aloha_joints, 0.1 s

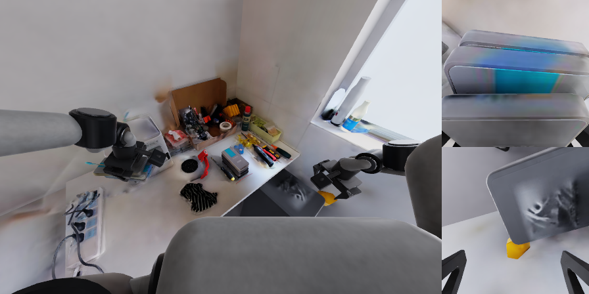R joints -31 104 -54 -132 -16 2 -52, 329 -339 138, 0 0 -100, 94 34 0, 89. L joints -97 81 -108 -120 -8 32 -65, 335 360 235, -1 29 -96, -100 1 2, 71. Torso joints 635. Base. Camera 64 59 620, 70 0 -71, 0 -100 0
[-1.699, 1.422, -1.878, -2.097, -0.144, 0.565, -1.135, 0.79, -0.534, 1.823, -0.937, -2.311, -0.277, 0.043, -0.908, 0.99, 0.635, 0.000, 0.000, 0.000]

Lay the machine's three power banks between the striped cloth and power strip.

[-1.719, 1.473, -1.948, -2.147, -0.237, 0.503, -1.081, 0.55, -0.534, 1.823, -0.937, -2.311, -0.277, 0.043, -0.908, 0.99, 0.635, 0.000, 0.000, 0.001]
